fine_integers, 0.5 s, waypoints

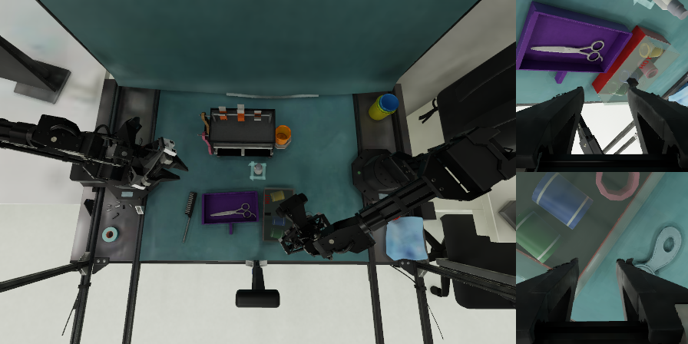R -196 -132 95, 12 9 -99, 54 -84 -1, 28. L -38 222 221, -9 -58 -81, 53 -72 45, 34. Camera -154 5 783, 21 -1 -98, 1 -100 1
-19629,-13224,9460,-29615,-8596,-2116,2768,-3769,22196,22089,24597,6761,-3368,3356

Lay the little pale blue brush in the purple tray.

-17930,-20570,8138,-30779,-4159,-3224,2812,-3768,22197,22087,24602,6757,-3371,3362
